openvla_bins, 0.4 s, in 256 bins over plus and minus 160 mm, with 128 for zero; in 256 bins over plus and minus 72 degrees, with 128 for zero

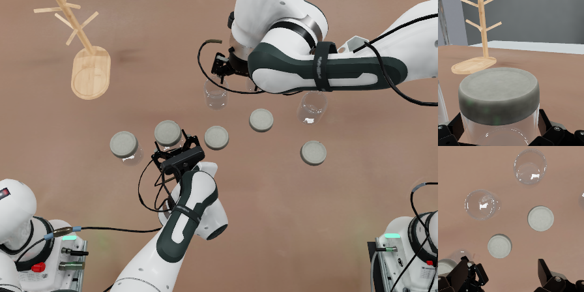R 54 -164 904, -6 34 94, 98 22 -2, 89. L -158 -30 1070, -43 -73 53, 90 -41 16, 89. Camera 1042, -1 -36 -93

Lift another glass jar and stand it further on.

112 102 120 126 131 145 255 128 128 127 128 128 128 243
